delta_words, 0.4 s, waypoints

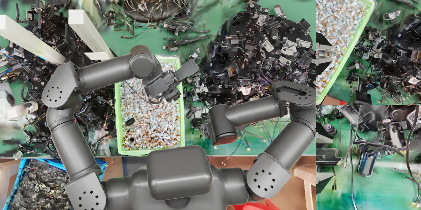R 210 1257 6, -9 99 14, 10 14 -98, 53. L 66 1068 121, 28 96 -5, 51 -19 -84, 15. Camera 1321, 0 100 7, 100 0 0

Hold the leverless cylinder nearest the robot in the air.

R left 6 down 33 away 4 tipaway 0 close 1 L right 0 close 15
